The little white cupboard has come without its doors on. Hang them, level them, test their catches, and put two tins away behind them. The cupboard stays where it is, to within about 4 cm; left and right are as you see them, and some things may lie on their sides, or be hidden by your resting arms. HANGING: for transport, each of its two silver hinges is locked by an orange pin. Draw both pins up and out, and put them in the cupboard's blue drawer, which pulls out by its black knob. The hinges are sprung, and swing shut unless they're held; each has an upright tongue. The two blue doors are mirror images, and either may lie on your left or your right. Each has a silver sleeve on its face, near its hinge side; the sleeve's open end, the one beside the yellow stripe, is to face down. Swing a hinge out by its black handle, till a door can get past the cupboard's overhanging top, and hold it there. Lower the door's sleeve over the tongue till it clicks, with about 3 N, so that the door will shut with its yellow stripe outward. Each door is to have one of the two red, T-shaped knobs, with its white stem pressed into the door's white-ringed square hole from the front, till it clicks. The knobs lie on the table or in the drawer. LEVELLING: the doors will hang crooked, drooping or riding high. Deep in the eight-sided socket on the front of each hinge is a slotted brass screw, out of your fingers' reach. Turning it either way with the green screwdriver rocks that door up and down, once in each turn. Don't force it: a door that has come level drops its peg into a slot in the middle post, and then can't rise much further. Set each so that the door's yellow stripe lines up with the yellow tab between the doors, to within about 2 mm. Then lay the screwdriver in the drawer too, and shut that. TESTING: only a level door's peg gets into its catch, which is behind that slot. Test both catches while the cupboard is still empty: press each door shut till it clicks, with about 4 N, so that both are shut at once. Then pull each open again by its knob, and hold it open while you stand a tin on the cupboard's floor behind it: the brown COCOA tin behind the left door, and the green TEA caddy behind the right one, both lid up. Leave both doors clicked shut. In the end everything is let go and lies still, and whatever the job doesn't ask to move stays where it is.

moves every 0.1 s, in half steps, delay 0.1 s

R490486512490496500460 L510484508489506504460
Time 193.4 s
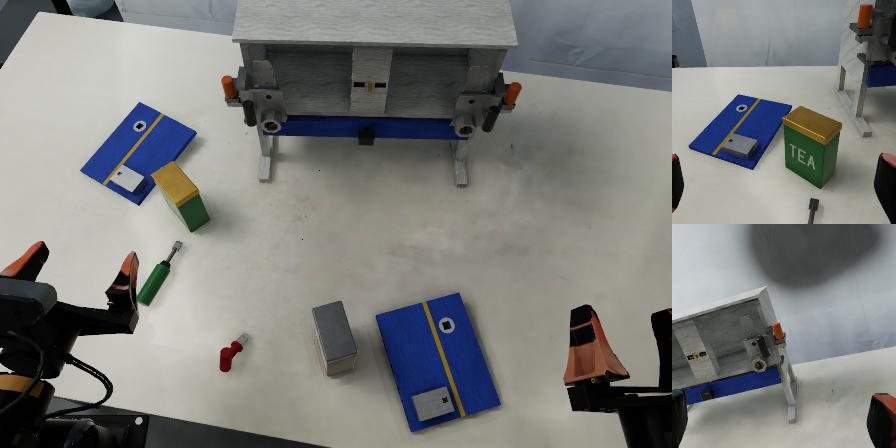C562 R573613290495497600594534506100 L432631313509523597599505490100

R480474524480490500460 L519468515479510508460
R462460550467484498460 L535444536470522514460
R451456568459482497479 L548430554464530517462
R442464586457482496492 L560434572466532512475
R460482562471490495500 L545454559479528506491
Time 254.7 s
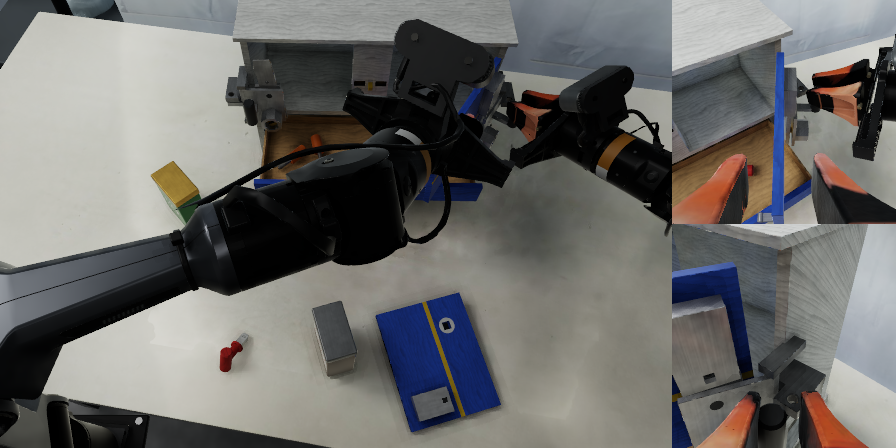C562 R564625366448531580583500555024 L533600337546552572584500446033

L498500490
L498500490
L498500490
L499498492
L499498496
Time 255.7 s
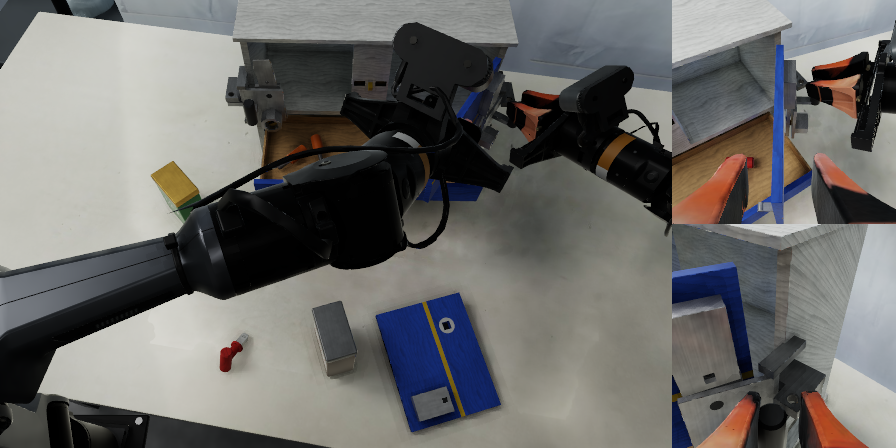C562 R564626366449530580584501554024 L533600336546554571584500445045

R478498492500536500500 L499560417485528527512
R472494491502540500500 L502582398482534534500
R470492489502538500509 L514598396482536534500
R471492487500534500509 L522606398483534531500
R491484463500522498500 L525608402485532529500
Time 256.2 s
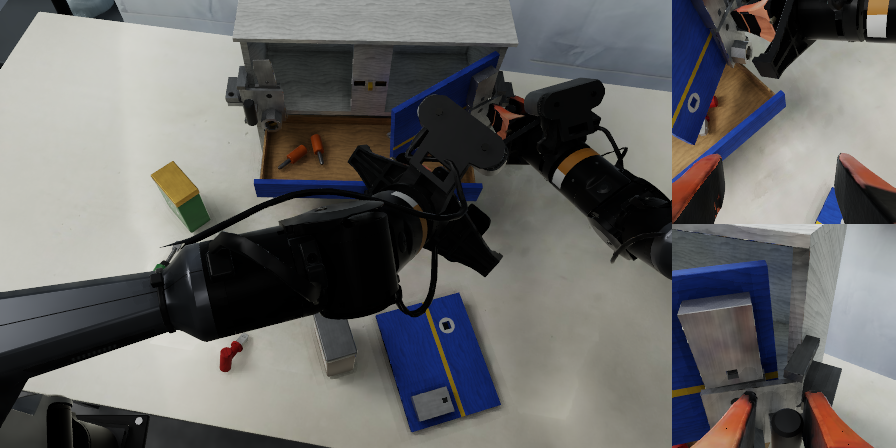C562 R558626364470531590595502531031 L534615316547570553568509428057

R509476437500512498500 L525612404487532529500
R515478438 L521616403487532529500
R512482453 L517614401487532527500
R509490474 L510612401487532527500
R507494484 L504610398485532527500
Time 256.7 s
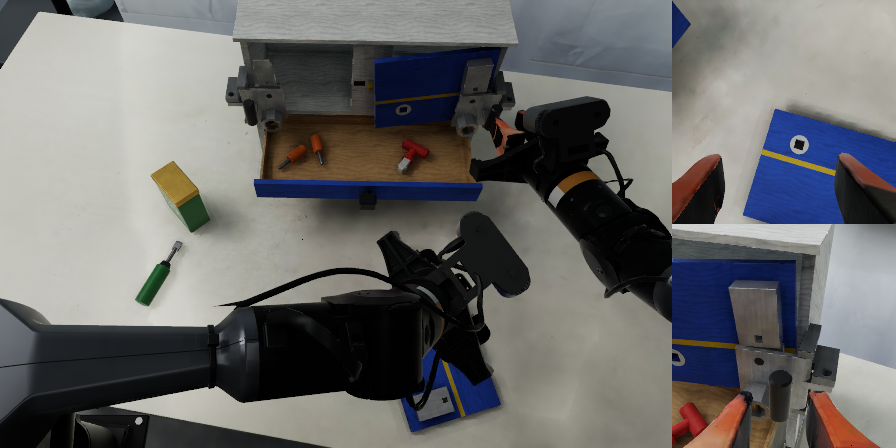C562 R558622355475531592597502526032 L537636295541584536548513413057

R504498491 L497602403487530527500
R503498493 L492596410488528525500
R503496493 L489578429491522518500
R503496495 L490562445492518514500
R503498495 L494544465494512509500
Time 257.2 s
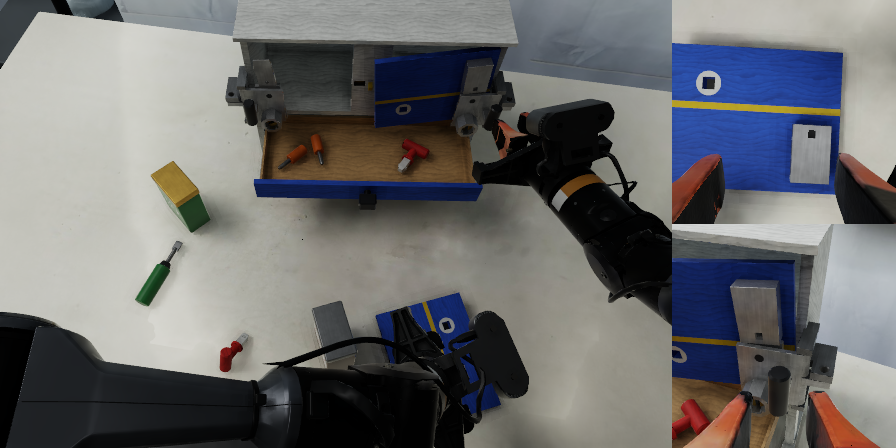C562 R559622354475531592597502526032 L534652278533592522529512405057

L495532474495508507500
L497524486497504505500
L501518492
L501516496
L502514498
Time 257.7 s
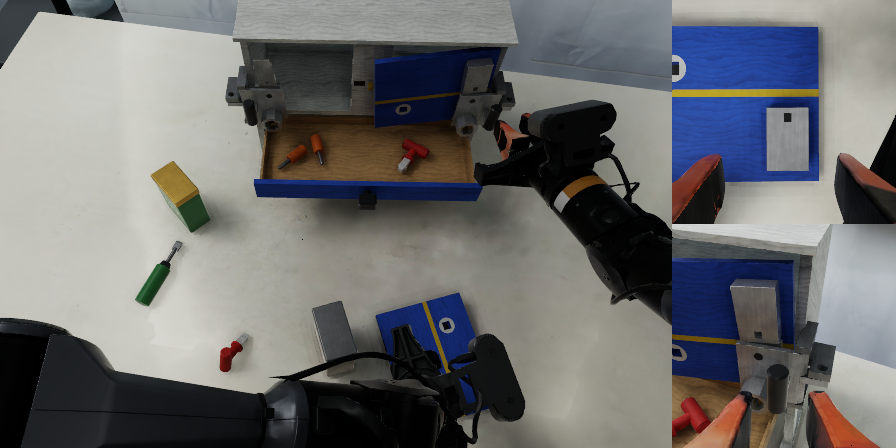C562 R559622354475531592597501526032 L534655276531593520526511404057

L502512498
L502512498
L502510498
L500506500
hold
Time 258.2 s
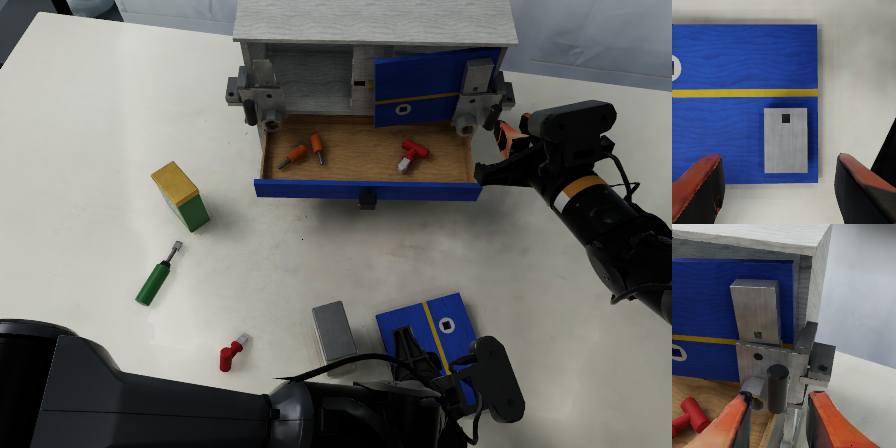C562 R559622354475531592597501526032 L534656275531593519526511404057

hold
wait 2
L507524503
L513548504
L516560507
L516558511
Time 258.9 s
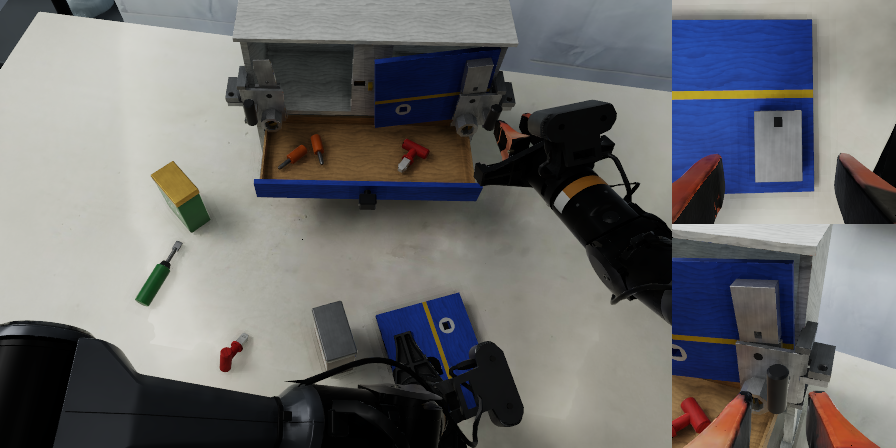C562 R559622354475531592597501526032 L535663274530594518525510404057

L515546514
L515538514
L509524515
L507512515
L503504514
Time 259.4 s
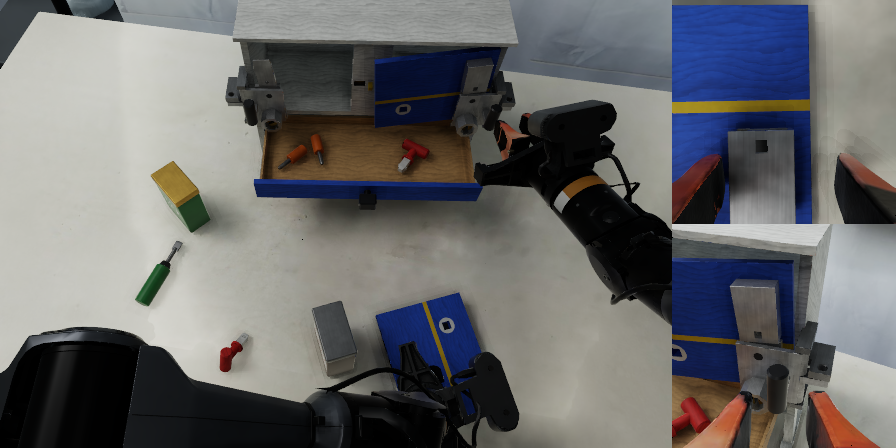C562 R559622354475531592597501526032 L537671275530594517524510404057

L502500512
L502498512502498500460
L500498512502498500460
L500498512502498500475
L501498508502498500487
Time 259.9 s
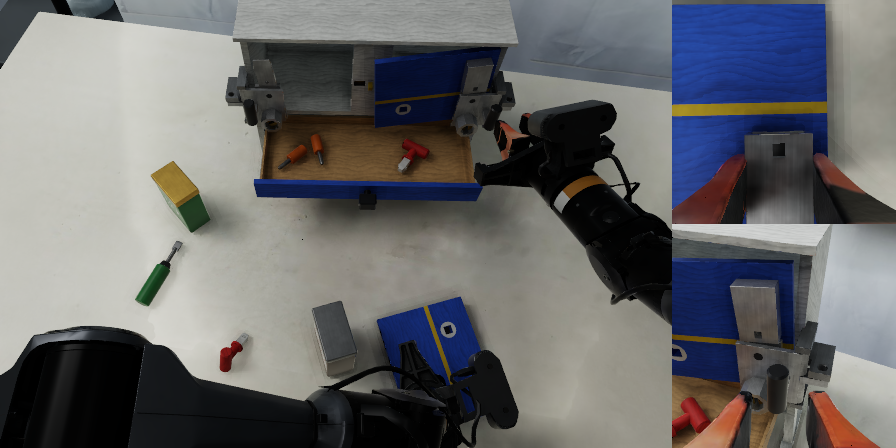C562 R559622354475531592597501526032 L537671275530594518525510404032

L501498508502498500487
L501498506502500500487
L501472504
L500448502
L500426502
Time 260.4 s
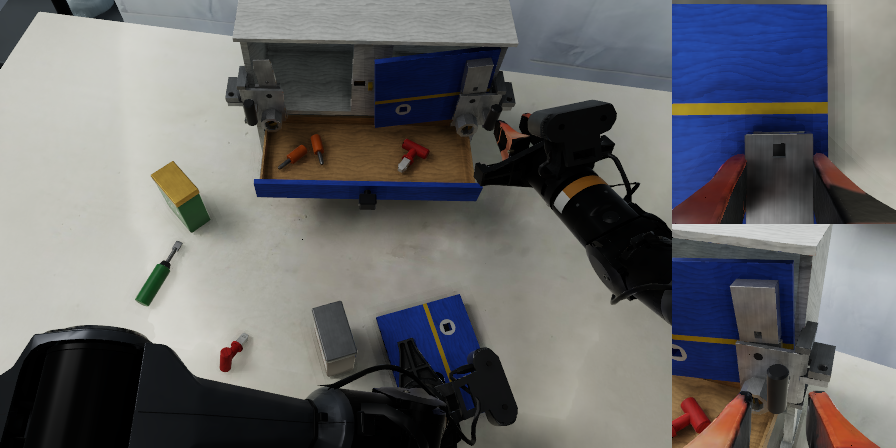C562 R559622354475531592597501526032 L537670277528594519525512404032

L504410497
L507430493
L505458493
L504478491
L504482491
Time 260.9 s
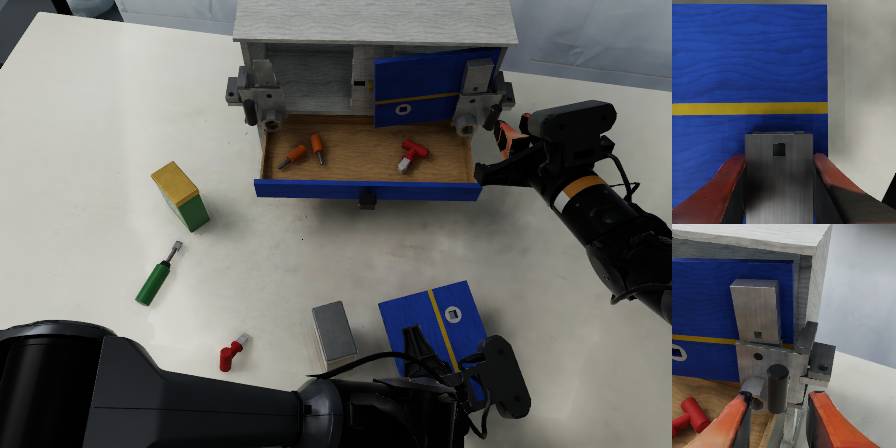C562 R559622354475531592597501526032 L537661277528594520525513404032

L505482493
L507482493
L507484493
L505488495
L501494496
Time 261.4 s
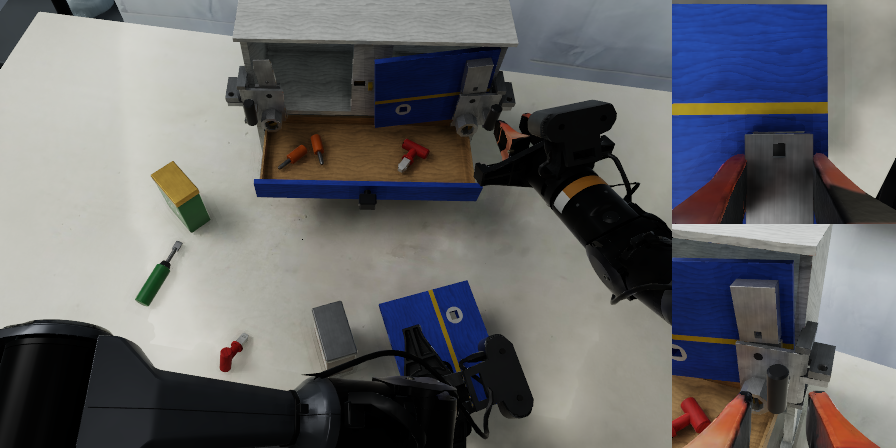C562 R559622354475531592597501526032 L537659277530594519526511404032

hold
hold
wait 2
L493496530509510503490
L484490560519520505490
L470482595532536510490
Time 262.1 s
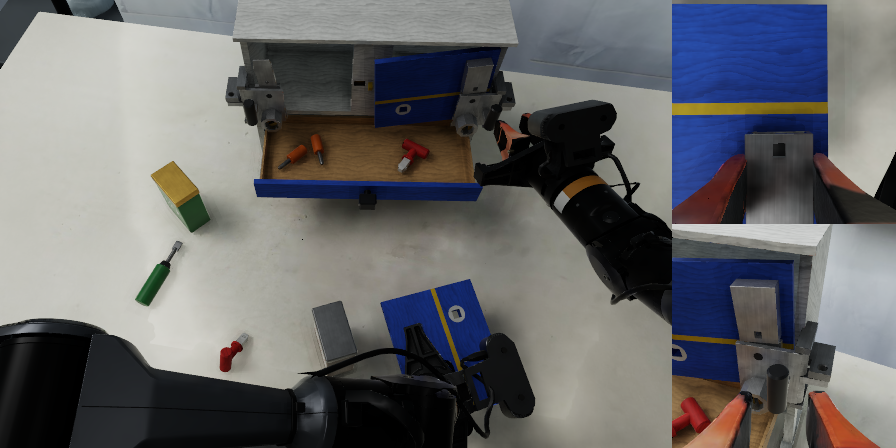C562 R559622354475531592597501526032 L537657279530593520522514403032

L461478621541546513490
L451474631548554520490
L444472628553560523490
R516496475497502494500 L438470617556564528490
R533492447494506491500 L436468609559566532490
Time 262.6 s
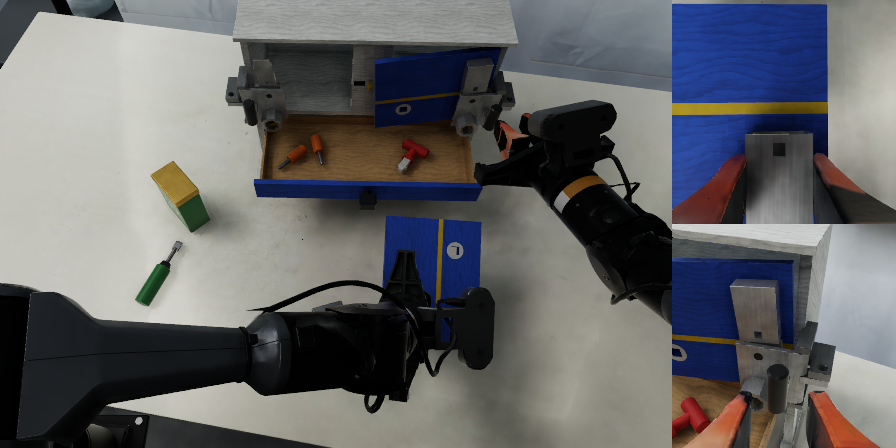C562 R559622353475531592597501526032 L526651304528588537483543411032

R563494423486516480500 L436466597560566538490
R588500413481526473500 L435466587558566540490
R596522436461534464500 L434468575557564545490
R594544460442538460500 L435468569555562547490
R535558469430514470500 L436470560554562549490
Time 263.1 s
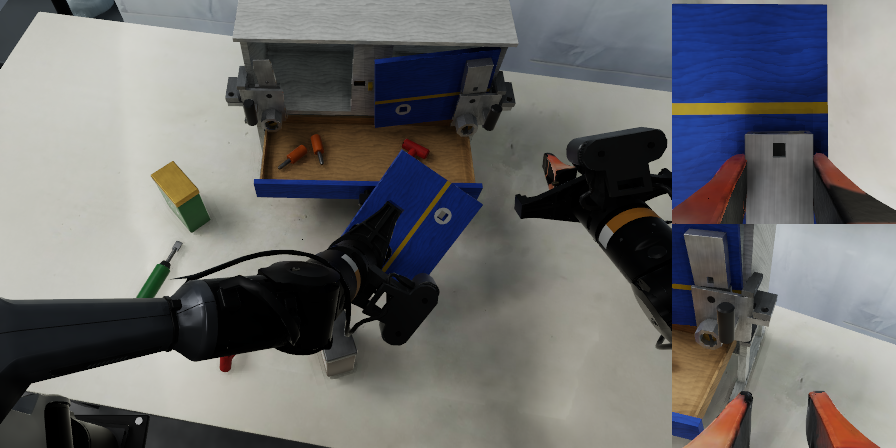C562 R576623339500550586598484509032 L512644322526578557436559450032

R471560465424490485500 L437470556552560552490
R399556459430460507500 L437474546551560556490
R360542454440444519500 L438476538549558558490
R346514457458434528500 L438480519548556562490
R345494461472432534500 L440482503548554562490
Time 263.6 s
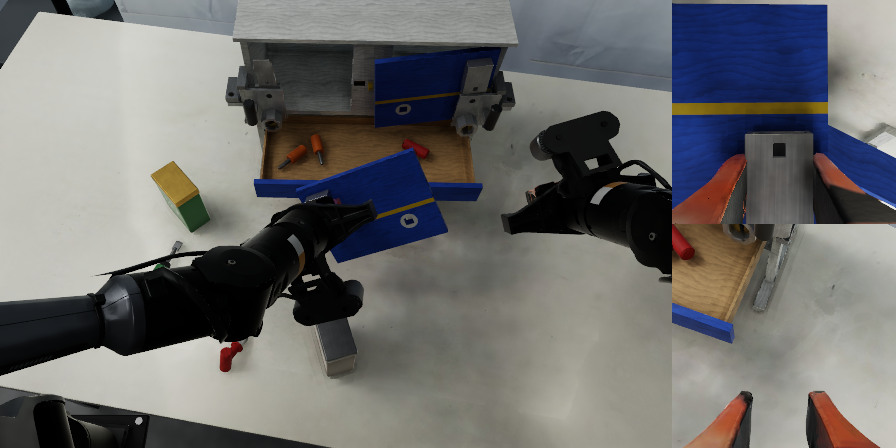C562 R562631331485582556594494534032 L499637331526565571407536501032

R347472465484432535500 L443486486544550561490
R349460464493432538500 L447488479541546558490
R351452462501430540500 L458492479533536547490
R352450460508428545500 L467494484529528537490
R363468464517434548500 L476496490521518527490
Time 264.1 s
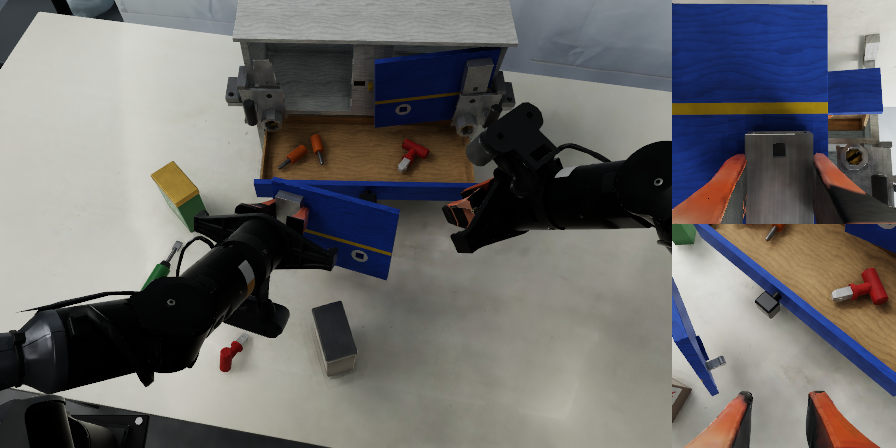C562 R533623324443574535567518572032 L489633327529556578406500535032

R377484470523440549500 L482498493516512519490
R409506480522458541500 L489500498511506514490
R437522487518472531500 L492504499506502509490
R458522493512484520500 L494504501503502508490
R471516497509488515500 L494504501503502506490
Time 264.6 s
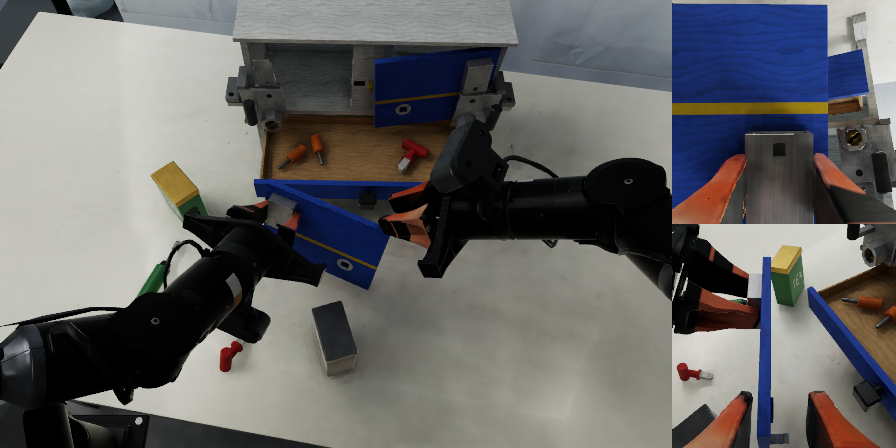C562 R517623320419552526541519589032 L488633326530553579409492540032

R481508497506492509500 L494504501503500506490
R485506497503496506500 L494506501
R489504496 L496506501
R489504496 L498504500
R491504497
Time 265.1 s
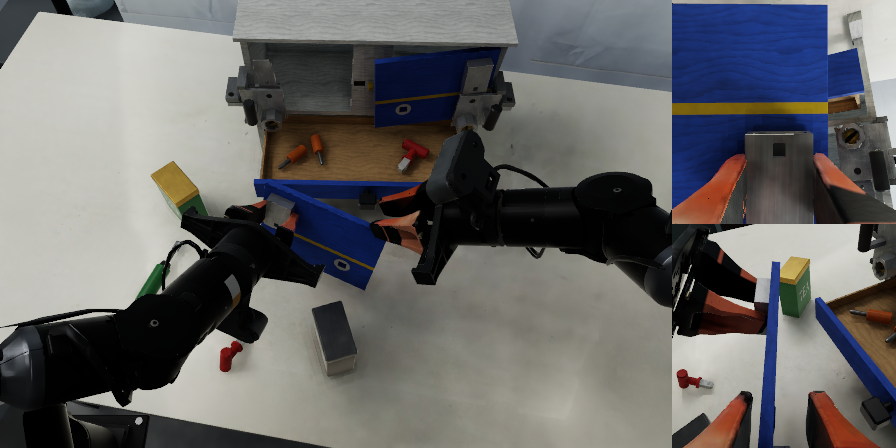C562 R516624320417549526539518591032 L487633326529552580409490540032

R491504497
R493504497
R496504499
hold
hold
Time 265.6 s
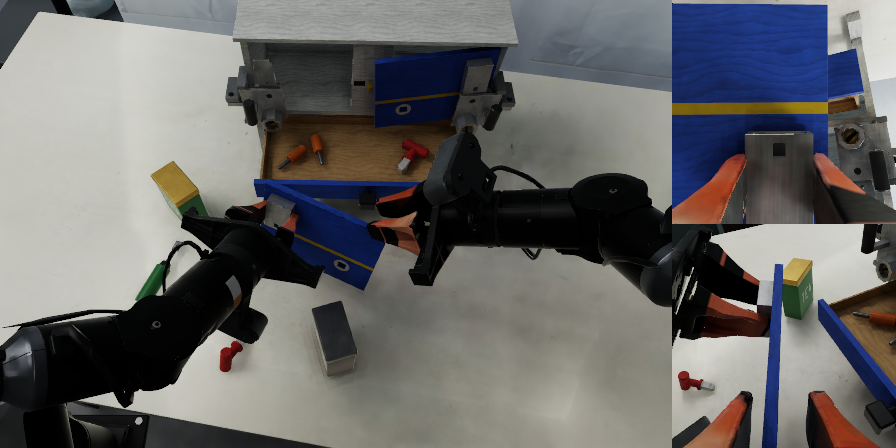C562 R515624320416549525538518591032 L487633326529553580409489540032

hold
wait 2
R480510502498498502500
R464518504496500503500
R465518506
R470518512
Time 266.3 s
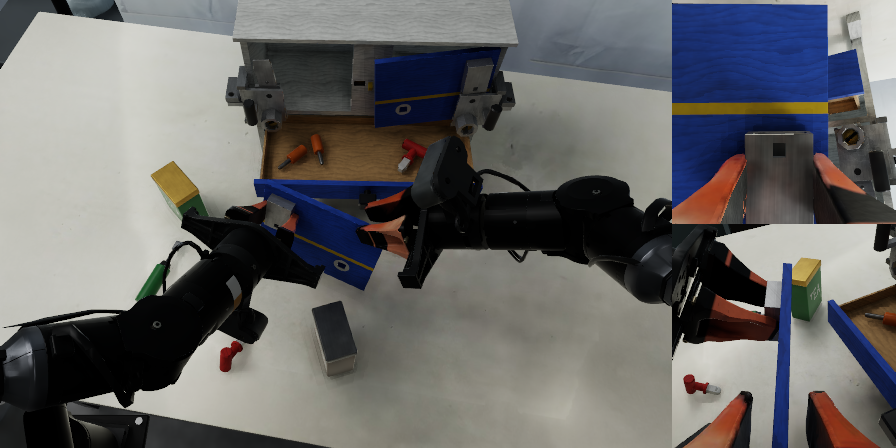C562 R510627320415548522536521591032 L487633326529553580409489540032

R476516513
R478514514
R482508513
R486506513
R486502515
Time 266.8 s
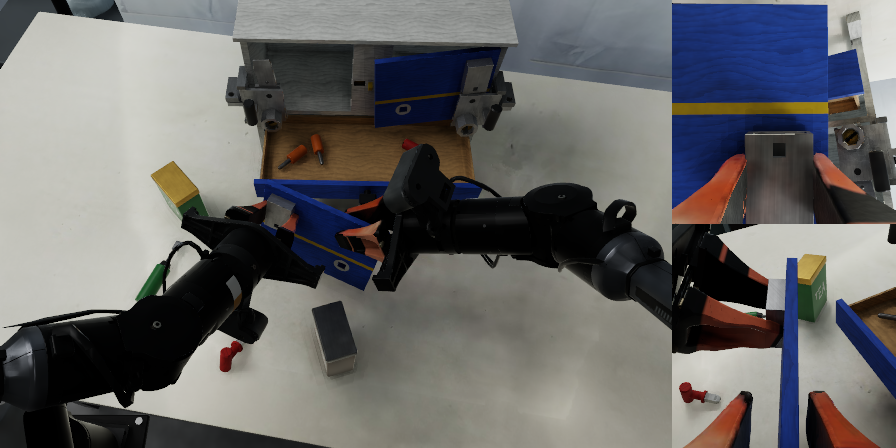C562 R505631320415548522536522591032 L487633326529553580409489540032

R486502515
R487502517
R486500515
R492498514
R496496513
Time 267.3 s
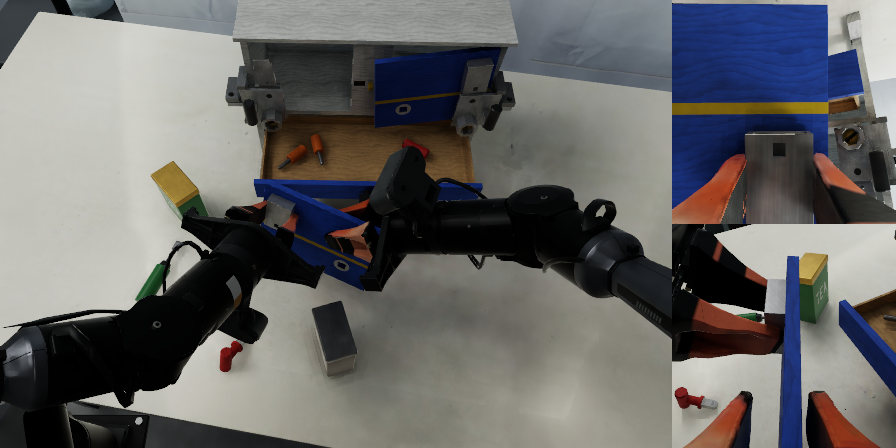C562 R502632321415548523537522590032 L487633326529553580409489540032

R500494512502502500468
R500492512502502500468
R502492510502502500483
R499492504502500502493
R499492504502500502493
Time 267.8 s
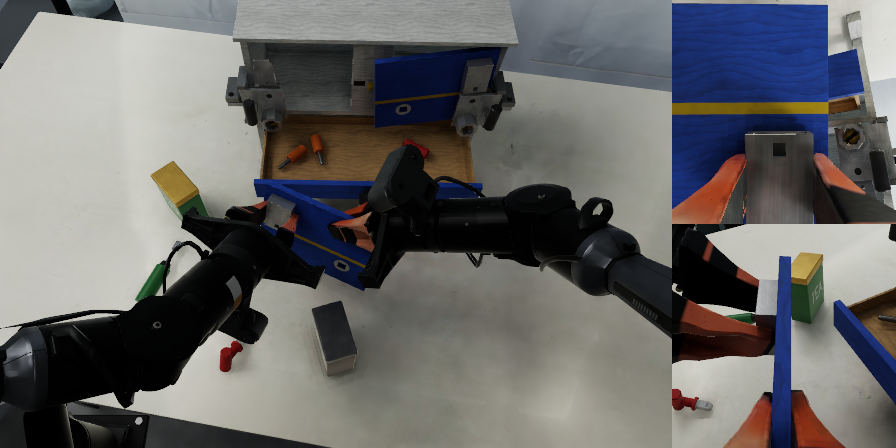C562 R502632322416548524537521590008 L487633327528552580409489539032

R498492502502500502493
R498492502
R498494502
R498494502
R498494502
R498494502
R498494502
R500496502
R500496500
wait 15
L500502500500500500527
L500502500500502500527
L498500500500500500518
R500506498
R502508498 L494500503
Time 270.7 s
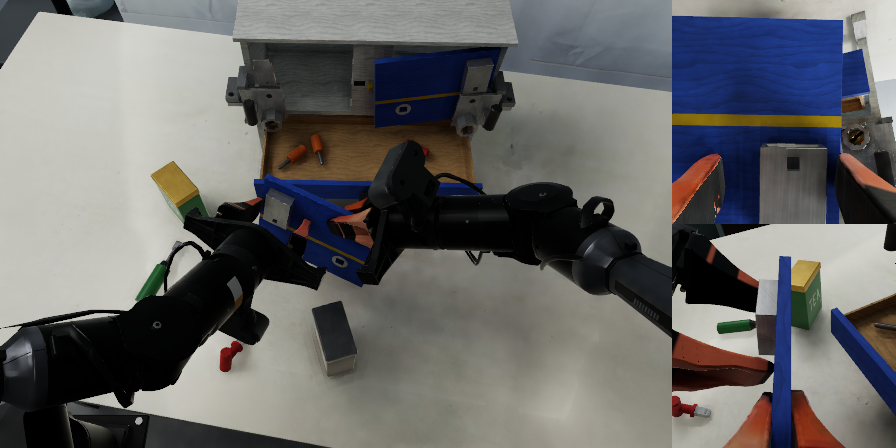C562 R502631323415547525538521590008 L488633326530553580409490541057

R502506498 L494500503
R502506498 L496500501
R489480508501496496493 L496500503
R477454520505494493493 L496500503
R465422533506498491493
R460404540508500490493
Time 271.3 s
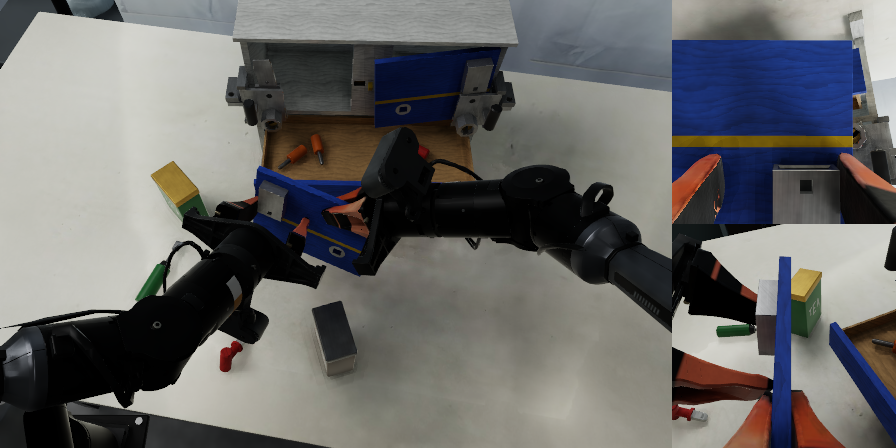C562 R500625325416550523535516592008 L486632327527552581408489538058

R461384544513506492493 L500492476
R462370548515512495493 L502484453496508499500
R470366546516518499493 L480480435489500494482
R482374544516522499493 L447478434484486491482
R491380540514530497493 L419508456467468477491
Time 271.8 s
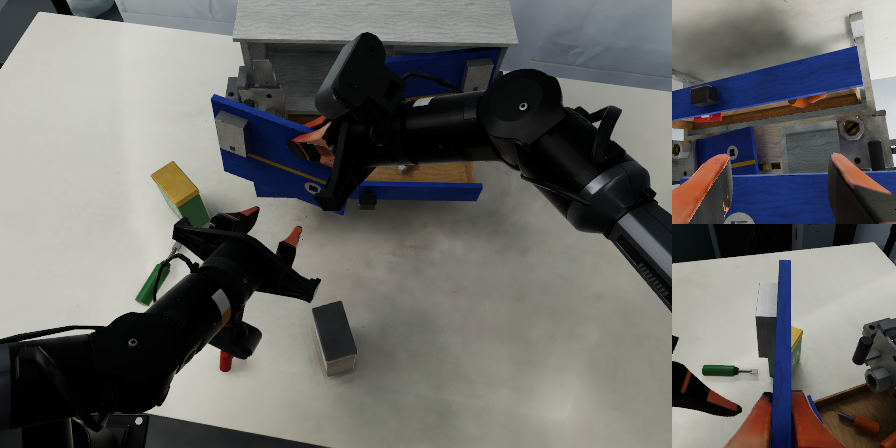C562 R491600333419550531538503592008 L485629319530553579408494539041

R495382538512538500493 L402540475453456466500
R508442535497554492493 L413554481447450455500
R523498536484568489493 L433552478448450447500
R533544537479574487493 L467542475450452438500
R539562536482572489493 L489534475451454434500
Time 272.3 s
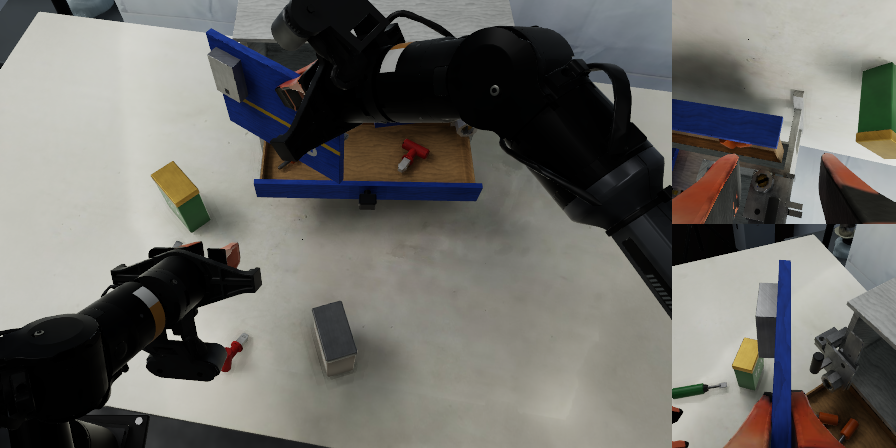C562 R493592337440562551566502575008 L467637314523570567404529503041

R532548531493560495493 L516520479453454429500
R523534528500546500493 L534510484454456427500
R511516525507530503493 L548496495458454424500
R502502522509520504493 L554488506460454424500
R495496517509512504493 L551478523464450423500
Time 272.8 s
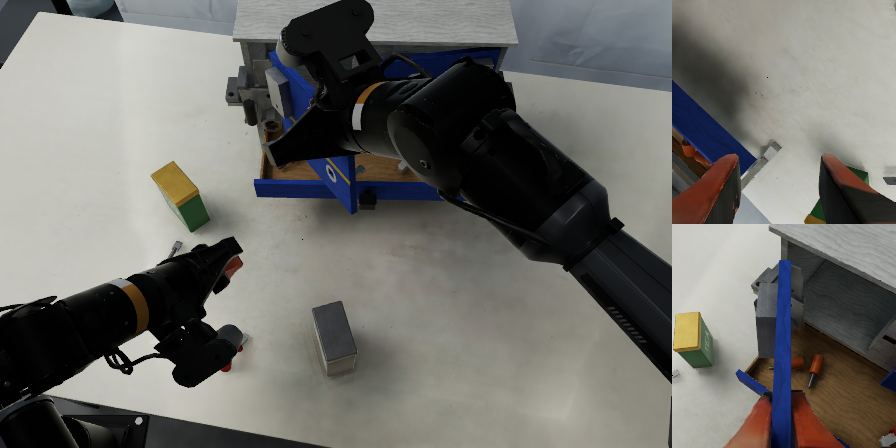C562 R499601339462569562586501551008 L472640312540573555434565462041

R493492516509506504493 L546470538468448425500
R490494514509502504493 L531464557472442426500
R490494514509500504493 L517458570477438427500
R490494514507500505493 L499454582481434428500
R492496512507500505493 L487452588483432428500
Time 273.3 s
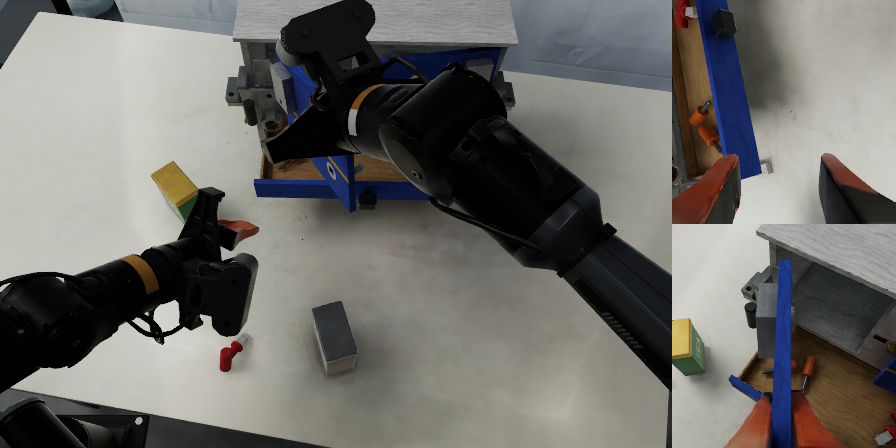C562 R498601340463567565587501549008 L477636321550563559489572431041

R495498507 L476448592485432428500
R497500505 L468446593486432425500
L458444595490432425500
L452442596494434422500
L460442595496436421500
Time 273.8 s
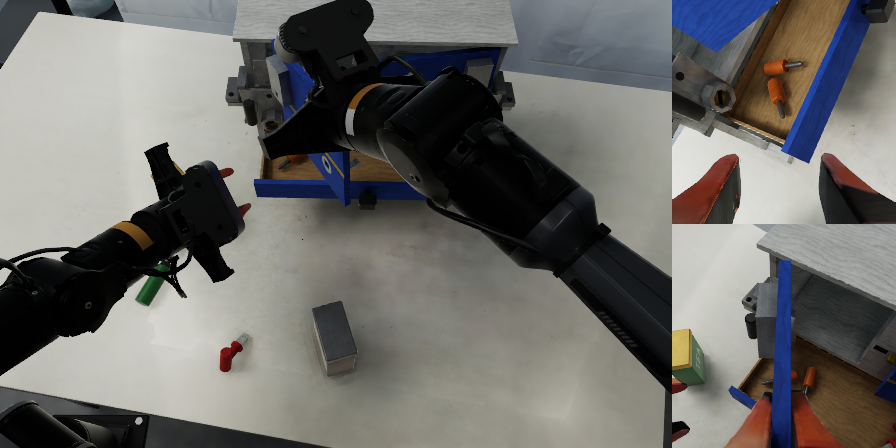C562 R498600341462565566587501549008 L471630338544548576554553435041

L470440593498440421500
L493450587499444427500
L514460579497448427500
L525474558496458442500
L522484543496466454500
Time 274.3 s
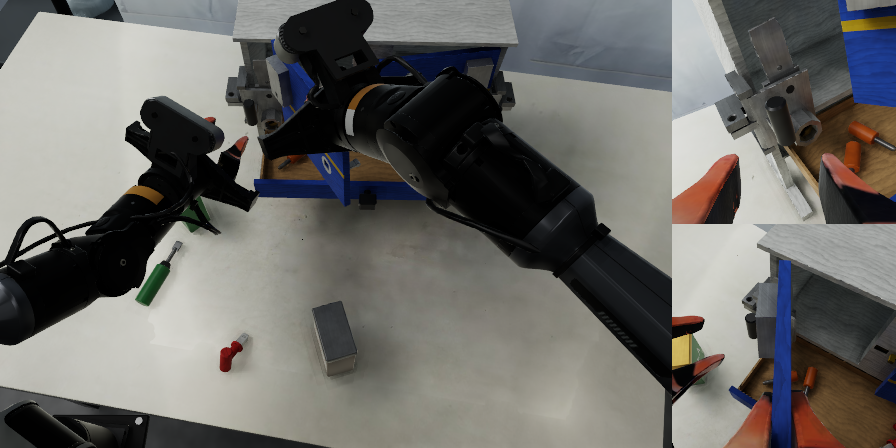C562 R498600341462565566587501549008 L471625353533534588590516460041

L516490530496476468500
L510490523498482476500
L505488515501488486500
L502486510503492491500
L499484508503494493500
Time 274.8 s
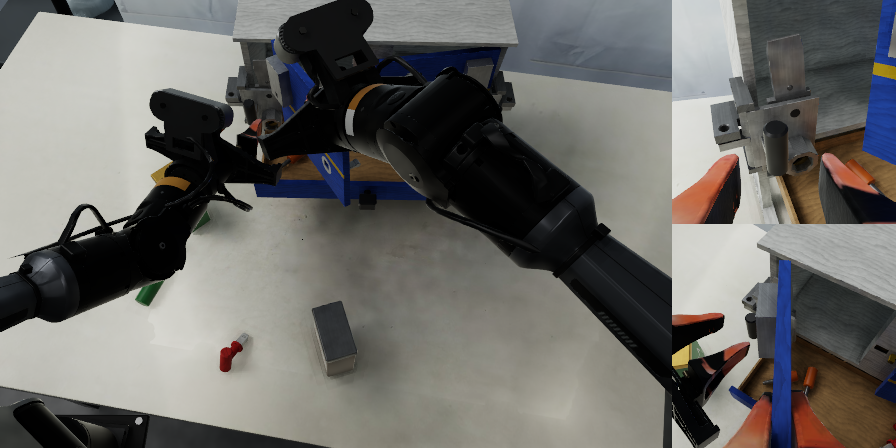C562 R498600341462565566587501549008 L474625356528533590595503470041

L499486508503496495500
L499486508503496495500
L499486508503496495500
L499488506
L499492504
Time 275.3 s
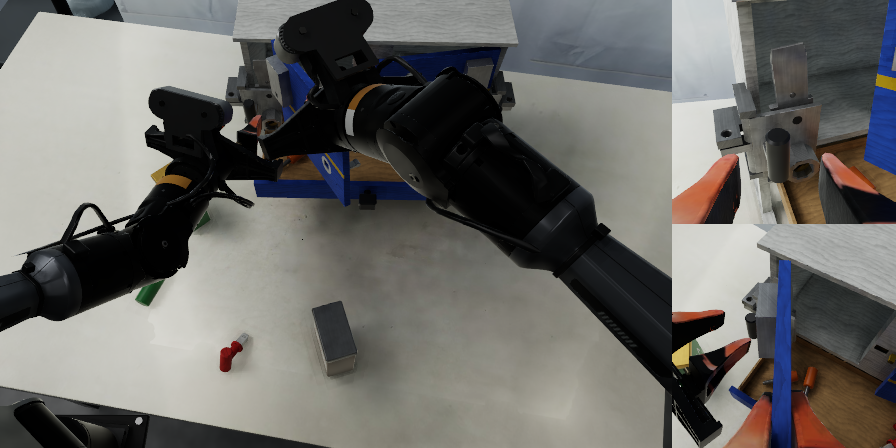C562 R498600341462565566587501549008 L474624357527531591596502471041

hold
hold
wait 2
L505506515
L510510533
L512514545
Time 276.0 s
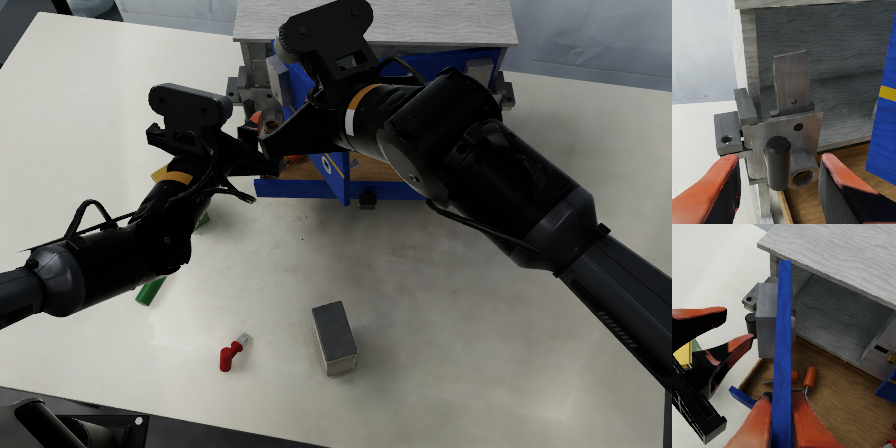C562 R498600341462565566587501549008 L475625359527531591596500472041

L511512549
L494508532502510502482
L476502514502520502482
L470502503500526502492
L471506495499528504500
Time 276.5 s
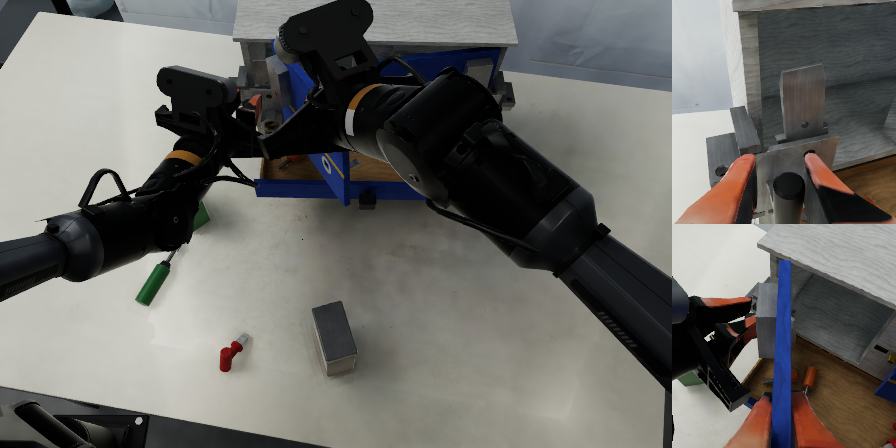C562 R498600341462565566587501549008 L475626366535530589593500464024

L465506498499526504500
L464506501498520502500
L468506502498514500500
L470504503498512500500
L473504507500514502500
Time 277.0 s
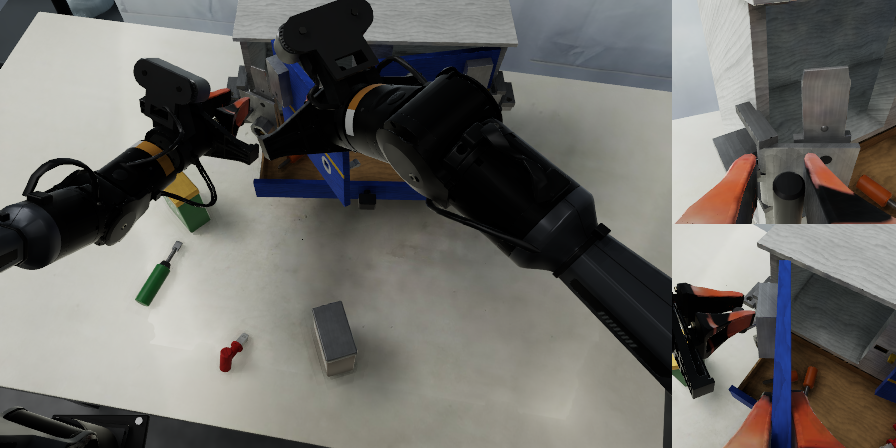C562 R498600341462565566587501549008 L471626366548531582586501449024

L474502511498514500500
L477502510498514502500
L481502508498508502500
L485502505
L487502504
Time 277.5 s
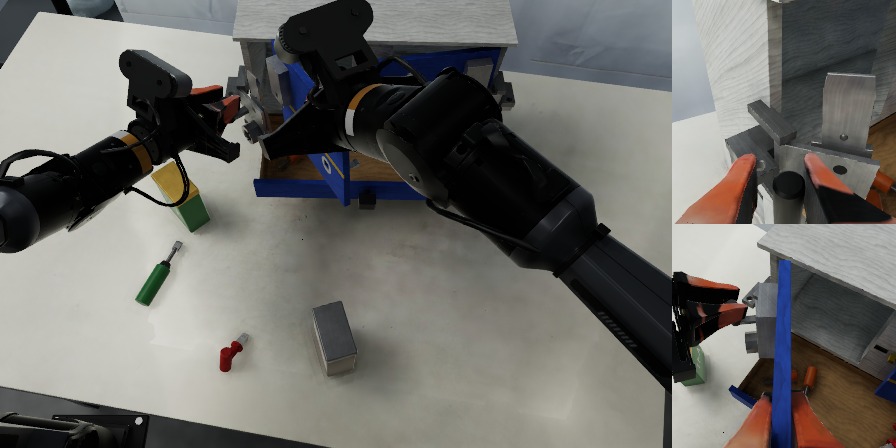C562 R498600341462565566587501549008 L468626367555531577581500442024

L489502504
L489500504
L489502504
L491502504
L492500503
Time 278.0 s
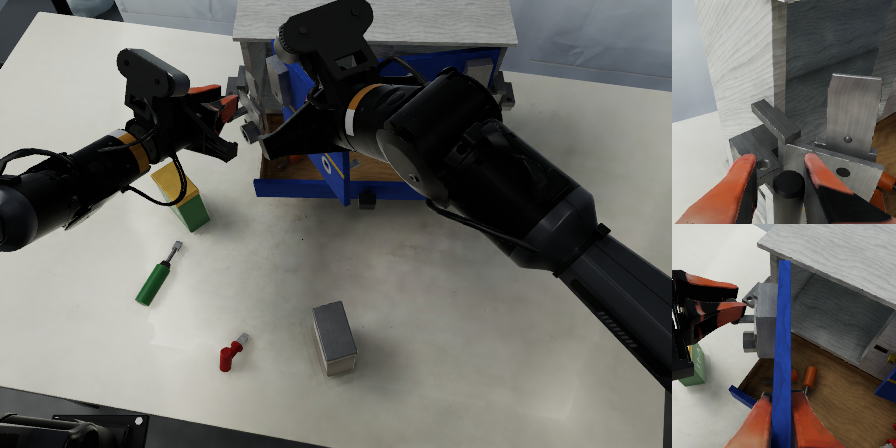C562 R498600341462565566587501549008 L467626367555531578582500442024

L496502501
hold
hold
hold
R489500516
R475502533500502500493
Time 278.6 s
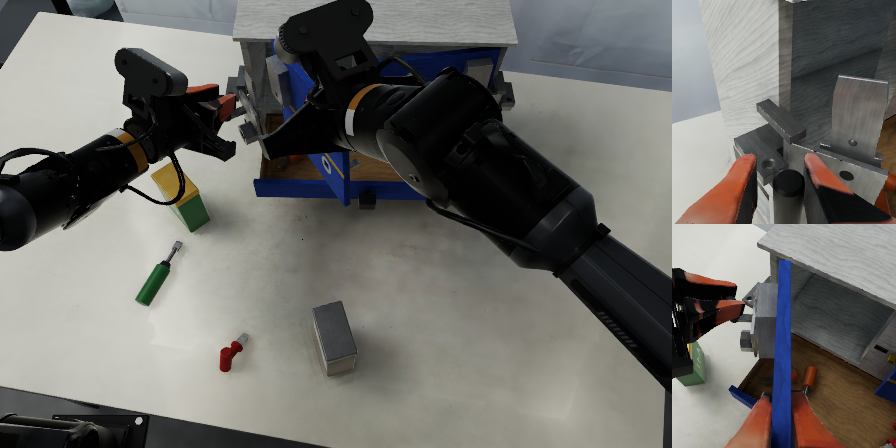C562 R497601341462565566587501549008 L467626368555531578582501442024

R467500543
R471500540500504500493
R479498530
R482498522
R485498517
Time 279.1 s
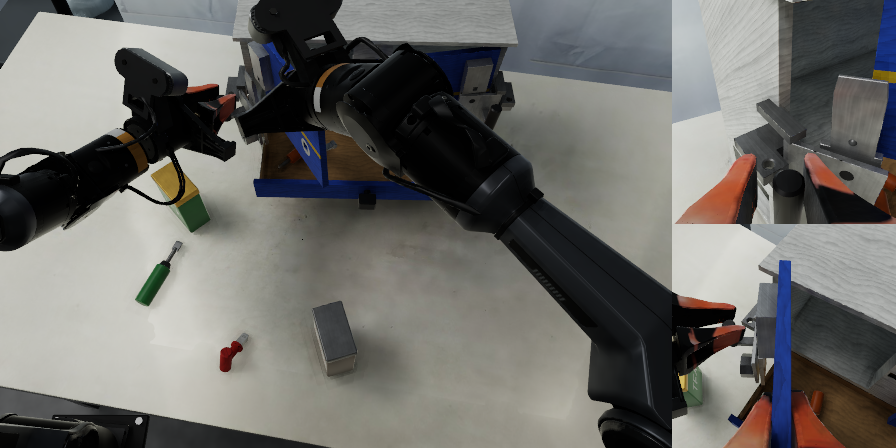C562 R491603350463565567588501548008 L467626368555531578582501442024

R486498513
R490496510
R491496508
R491498508
R489498506
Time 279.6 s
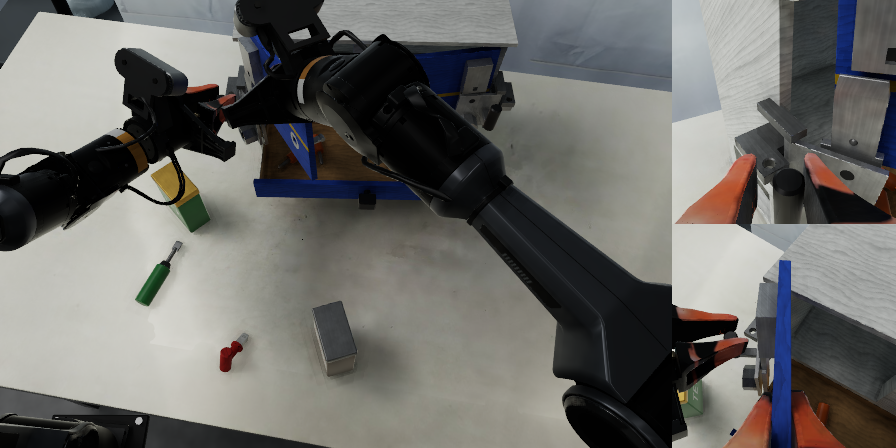C562 R488604352463565567588501548008 L467626368554531578582501442024

R489498506
R494496503
R500496502
R502494502
R502494502
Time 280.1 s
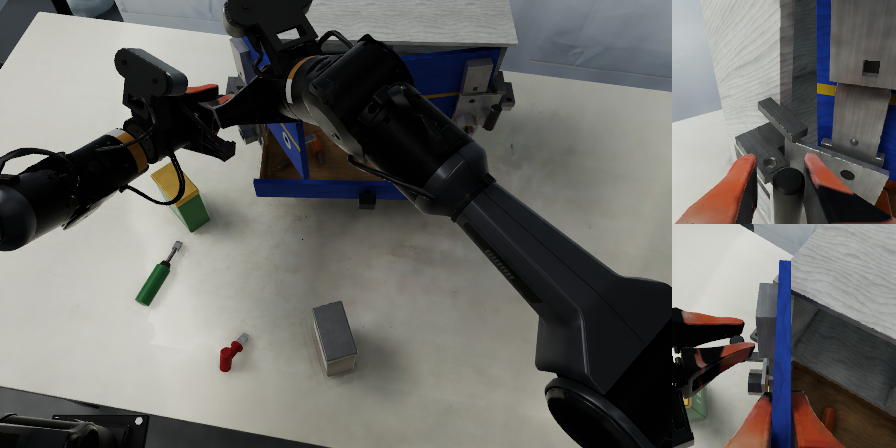C562 R486604353463565566588501548008 L467626368554531578582501443024

R502494502
R504494501
R504494501
R502494502
R502496500
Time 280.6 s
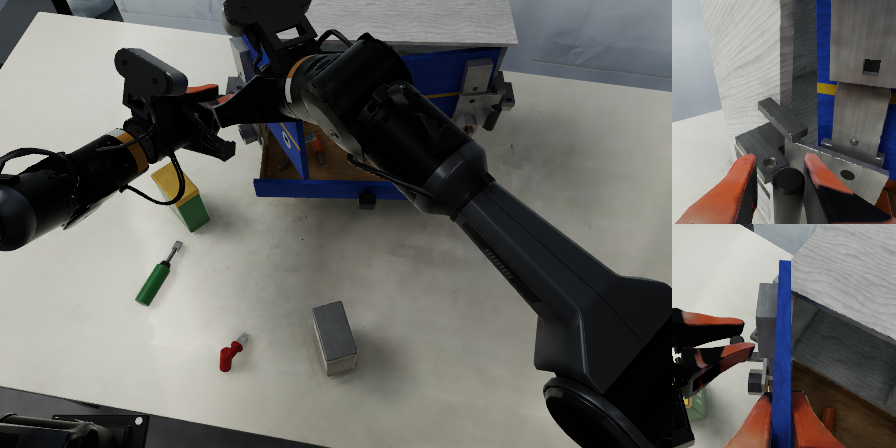C562 R486604353463565566588501548008 L467626368554531578582501443024

R502498500
R502498500
hold
R502498502
R503498504
R503496506
R503498508
R503500508
R503500508
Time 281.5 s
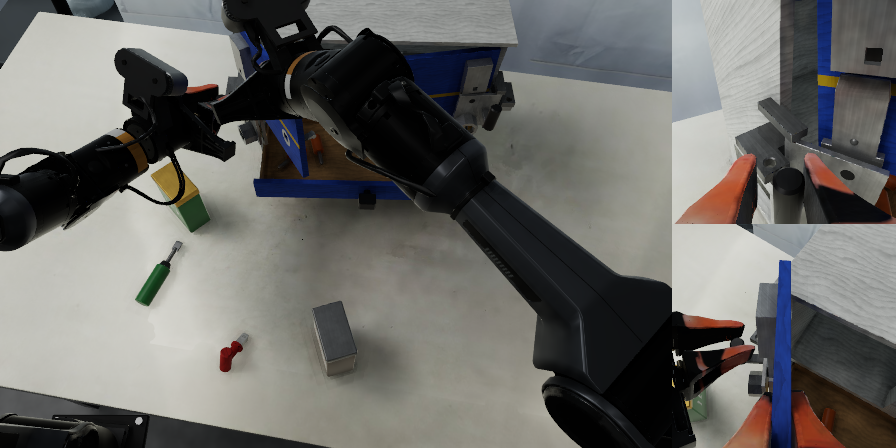C562 R486603353463565566588501548008 L467626368554531578582501443024

R503500508
R503500508
R503502508
R503502508
R503500506
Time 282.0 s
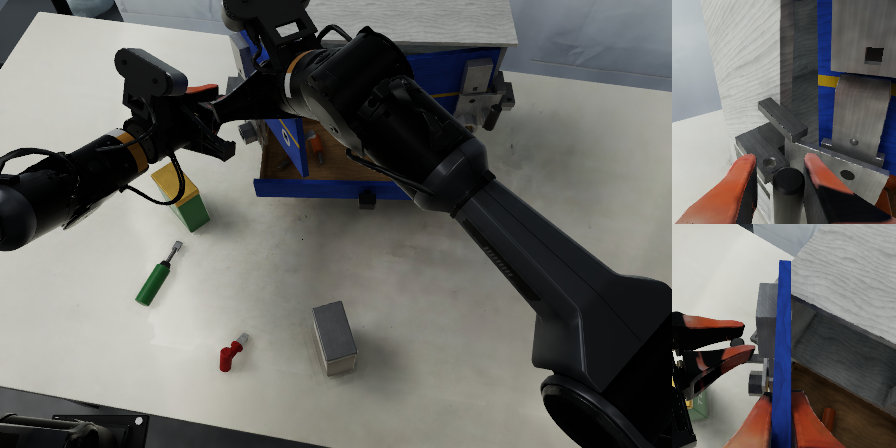C562 R486603353463565566588502548008 L467626368554531578582501443024

R503502506
R503502506
R503500506
R503500504
R503500504
R503502504
R503500504
R503500504
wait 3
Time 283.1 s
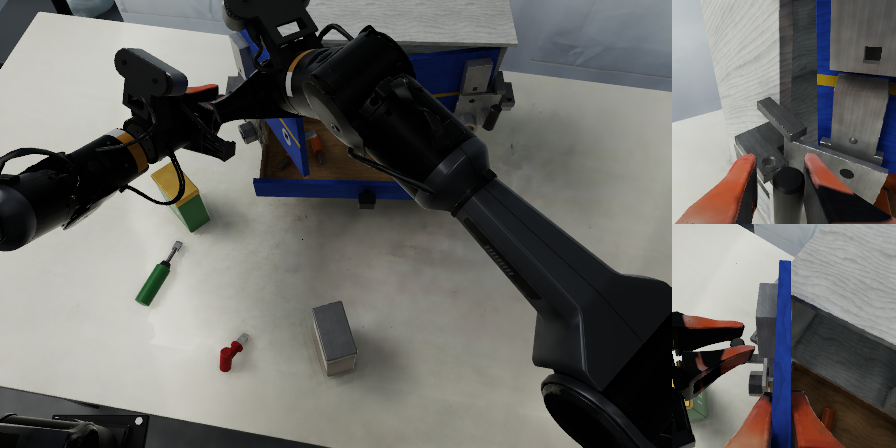C562 R486603353463565566588501548008 L467626368554531578582501443024

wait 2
R501504504
R501506506
R503510506
R503516504
R502520502
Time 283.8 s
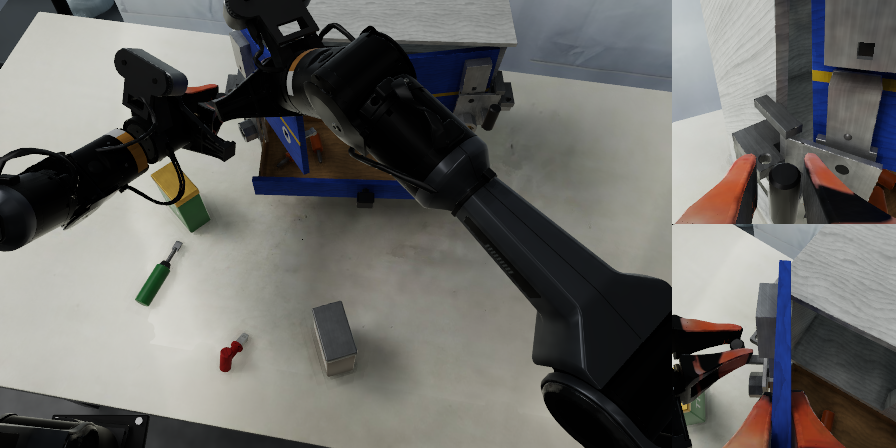C562 R486603354462564567588502548008 L467626368554531578582501443024

R502524498
R503522495
R505518493
R504516491493502497493
R504516491493502497493
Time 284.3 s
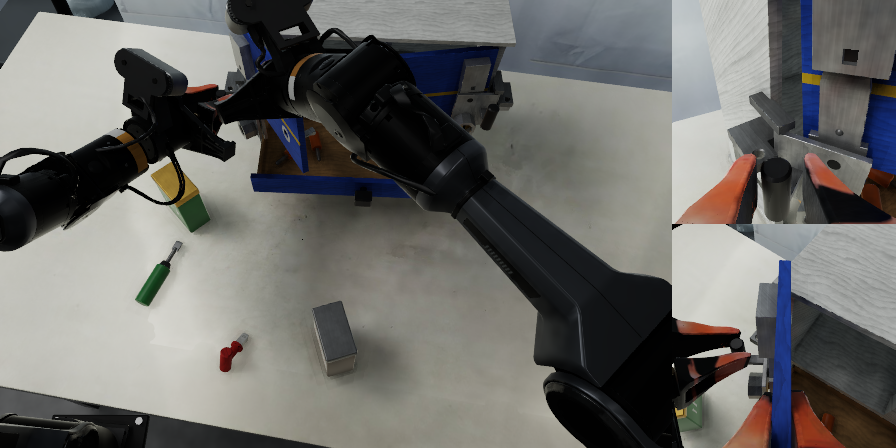C562 R485604355461563568587501549008 L467626368554531578582501443024

R504516491493502497493
R504516491493502497493
R503512491493502497493
R503510491
R503510493
